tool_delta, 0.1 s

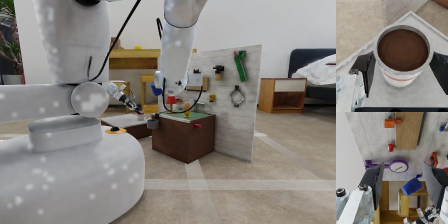R 95 6 893, 27 0 96, 0 100 0, 41. L -219 271 1417, 76 64 -5, -7 0 -100, 57. Camera 448, 0 18 98, 100 0 0

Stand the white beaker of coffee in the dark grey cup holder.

R500500500500500500501 L508502494500500500483
